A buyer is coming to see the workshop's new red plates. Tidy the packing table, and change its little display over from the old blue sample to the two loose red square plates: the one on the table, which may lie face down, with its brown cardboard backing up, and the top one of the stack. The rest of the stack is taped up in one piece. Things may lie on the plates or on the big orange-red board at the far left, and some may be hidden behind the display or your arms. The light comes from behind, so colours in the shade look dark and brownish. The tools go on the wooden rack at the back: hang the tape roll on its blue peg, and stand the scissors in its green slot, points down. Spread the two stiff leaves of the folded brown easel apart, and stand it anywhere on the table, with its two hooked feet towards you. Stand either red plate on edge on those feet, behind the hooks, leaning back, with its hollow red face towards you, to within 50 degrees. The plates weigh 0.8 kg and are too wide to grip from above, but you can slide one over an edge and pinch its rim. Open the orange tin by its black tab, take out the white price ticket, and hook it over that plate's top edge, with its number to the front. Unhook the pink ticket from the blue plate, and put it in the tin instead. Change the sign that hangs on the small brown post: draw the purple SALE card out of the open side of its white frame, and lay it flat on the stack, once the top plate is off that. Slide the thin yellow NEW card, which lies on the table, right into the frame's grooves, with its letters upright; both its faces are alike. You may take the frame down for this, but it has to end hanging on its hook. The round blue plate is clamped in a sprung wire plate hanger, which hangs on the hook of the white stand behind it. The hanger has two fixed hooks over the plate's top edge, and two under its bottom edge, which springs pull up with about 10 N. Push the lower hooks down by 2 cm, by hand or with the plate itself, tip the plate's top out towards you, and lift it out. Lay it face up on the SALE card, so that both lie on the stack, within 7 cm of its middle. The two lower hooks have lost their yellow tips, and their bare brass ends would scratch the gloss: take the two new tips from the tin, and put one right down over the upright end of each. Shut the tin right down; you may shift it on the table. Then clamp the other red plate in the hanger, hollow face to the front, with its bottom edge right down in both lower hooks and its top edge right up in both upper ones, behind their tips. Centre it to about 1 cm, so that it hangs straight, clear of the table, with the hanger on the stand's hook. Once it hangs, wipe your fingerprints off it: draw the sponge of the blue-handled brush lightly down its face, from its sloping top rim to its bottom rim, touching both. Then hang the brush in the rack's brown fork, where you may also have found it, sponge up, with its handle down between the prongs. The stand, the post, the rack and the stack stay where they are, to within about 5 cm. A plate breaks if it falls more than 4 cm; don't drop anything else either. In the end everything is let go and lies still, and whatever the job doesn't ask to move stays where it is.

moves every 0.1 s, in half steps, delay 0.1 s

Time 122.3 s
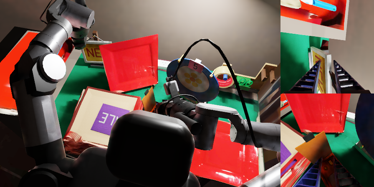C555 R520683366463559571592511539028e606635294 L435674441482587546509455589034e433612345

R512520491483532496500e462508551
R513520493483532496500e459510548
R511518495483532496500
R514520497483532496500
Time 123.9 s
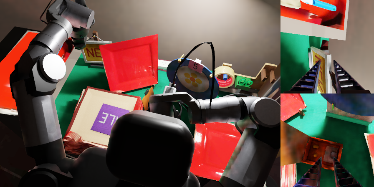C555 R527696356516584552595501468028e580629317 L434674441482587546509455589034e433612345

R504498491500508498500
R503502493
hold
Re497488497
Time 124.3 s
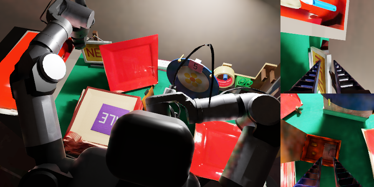C555 R527697354519584551593500464028e577624317 L434674441482587546509455589034e433612345

Re497488497
R502498502
hold
hold
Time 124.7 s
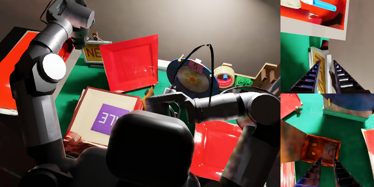C555 R527697354520584551593500464028e577623317 L434674441482587546509455589034e433612345

R504500501497516507500
R506502501494530511500
R505502503493534514500
R505504503493534514500
R505502503495536513500
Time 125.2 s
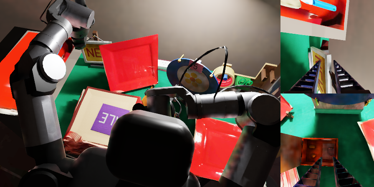C555 R528697354522588543584505446028e577623317 L434674441482587546509455589034e433612345

R504502501495536513500e499492496
R502502502495534515500e501488496
R505500503497536513500
R504500501497536513500
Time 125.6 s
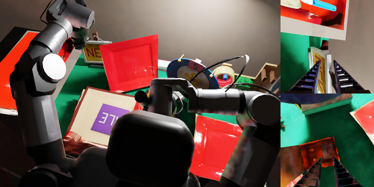C555 R529697355522591534566511426028e577622317 L434674441482587546509455589034e433612345

R502500502498536511500
R504500499496536511500
R504502499496536511500
R504502501497536513500
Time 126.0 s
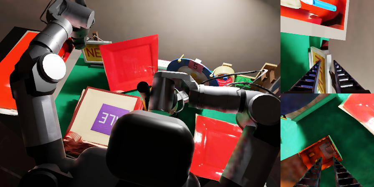C555 R529697355522594526543514411028e578623317 L434674441482587546509455589034e433612345

R504502499494536511500
R504502501494536511500
R504502501495536513500
R504504501495536513500
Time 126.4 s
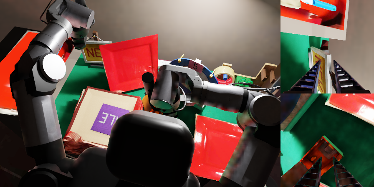C555 R530698355519597517517514402028e579624316 L434674441482587546509455589034e433612345

R503504503495536513500e509496494
R502504502495536513500e510494492
R507502503496536511500
R506504501496536511500
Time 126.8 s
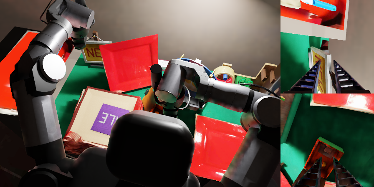C555 R531698355513599509489510401028e581624315 L434674441482587546509455589034e433612345

R506504501495536513500
R506504501495536513500
R506504501496536511500
R506504499496536511500
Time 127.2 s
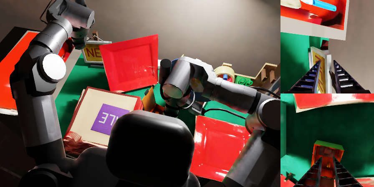C555 R532699355506600503463505407028e584625314 L434674441482587546509455589034e433612345

R506504499495536513500
R504504501498520509500
hold
hold
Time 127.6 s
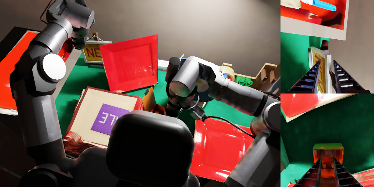C555 R533700355500600500446500416028e587626312 L434674441482587546509455589034e432611344

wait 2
R502516498 L507474484502504500500
R502532498 L514450468504508499500
R501538494 L517442466504508499500
R499536496 L515468466505520497538
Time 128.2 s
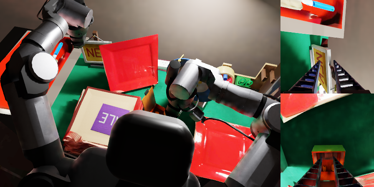C555 R533703355500600501445501416028e588628312 L436668437483586548511454588034e428606340

R499534496 L511486467511530494538
R502522498498498498473 L508498463513534493524
R500508498498498498473 L515498464513536495505
R498472500500500498482 L517498464511538495500
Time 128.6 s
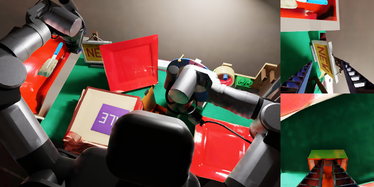C555 R533708355500600501446500416020e588629312 L438664431497582557526446580071e414601330

R496444499500500500482 L516498462511536494500
R491434504506490501482 L514496462513534493500
R493442504510480500490 L516494460515536495500
R492460500516472499490 L518494459515536495500
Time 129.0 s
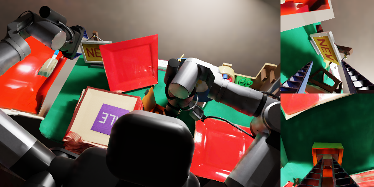C555 R532699355500600503450502414020e588626311 L440663423516576563543438565071e398606321

R494474499518468500490 L520496459515534493500
R491480498518466500490e519504486 L521494456517534492500
R491480498520466498490e519504486 L525492456517534492500
R493482495518466498490 L527492455517534494500
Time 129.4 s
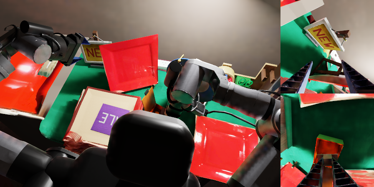C555 R530693355498599516470515406020e591624308 L443663415535568565555429545071e385618314

R491482498518466500490 L527492455517534494500
R491482498520468500490 L529494455517532492500
R491482496520468498490 L531494454517532492500
R491482496520466498490 L533496454517534494500
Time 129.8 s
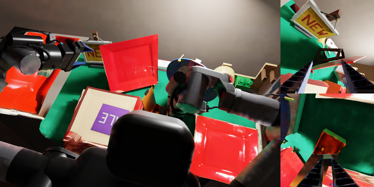C555 R529689355494596529493528404020e595623304 L449662406554558562559422521071e378632309

R491482498520466500490 L534496458517532494500
R493482497520466500490 L534498460517532492500
R493482497520468498490 L534500460517532492500
R491482496520468498490 L535500462517532494500
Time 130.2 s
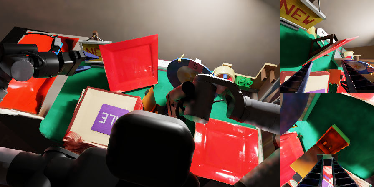C555 R527685355486590540517542411020e600623299 L456661397570547553558419496071e375643306

R491482496520468500490 L537500461517532494500
R491482496520468500490 L537500463517532494500
R491484496520468498490e523516473 L535500464517532494500
R491484498520468498490e523518473 L536498466518532496500
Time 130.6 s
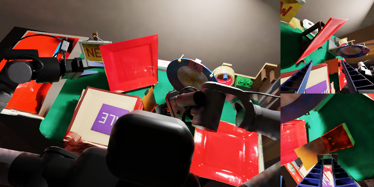C555 R525681354476584549537555425020e604624293 L464661389583538541551419472071e376652307

R491482498520468500490 L537498465518532496500
R491482498520470500490 L537498463517534494500
R491482496520470500490 L535500464515534495500
R490482494522468497490 L535498464515532495500
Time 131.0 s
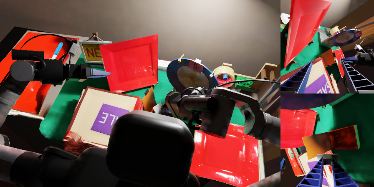C555 R523677354465576554553564445020e608626286 L471661381592531523539423450071e379659312

R490484494522468497490 L535496464517532494500
R489484494520470500490 L535498462517532494500
R491484496520470500490 L535498462517532494500
R491484496522470497490 L537498461519532494500
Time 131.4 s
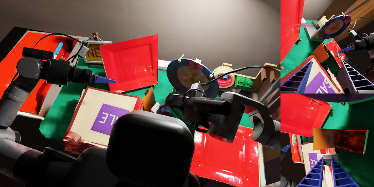C555 R521673353452567557564571470020e611627280 L479661373597526504522429433071e383664318

R489484496522472497490 L535496464519532494500
R489482496522470497490 L535498464517532494500
R489482496522470497490 L535498464517532494500
R490482500522474499490 L533498464519532494500
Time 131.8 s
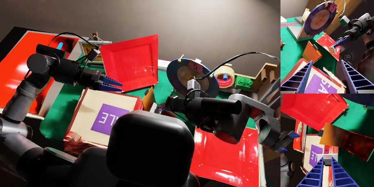C555 R518670352441559555570572498020e613629276 L486660365596523485502439421071e390668326

R489482498522472499490 L534498466519532494500
R491484498522472497490e505524497 L534500468517532494500
R492482500522474497490e504528501 L534500468519532494500
R489484496522472499490 L532500468519532494500
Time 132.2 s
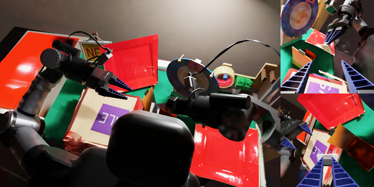C555 R516666351431551551569568525020e614632274 L493660358591522465479451415071e399670334

R491486498520474500490 L531502471517530494500
R494492499512484499490 L521502483510518498500
R493490497514482499490 L507500494504506499500
R491486496520474500490
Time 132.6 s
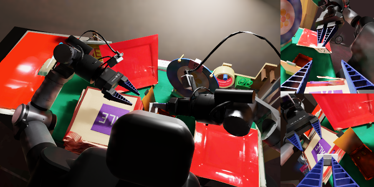C555 R514664350424546546565564542020e615636275 L498660353585523453464460416071e406671339

R493486497523472501490
R493486497522474499490
R496492499512484499490
R496490499511486502490
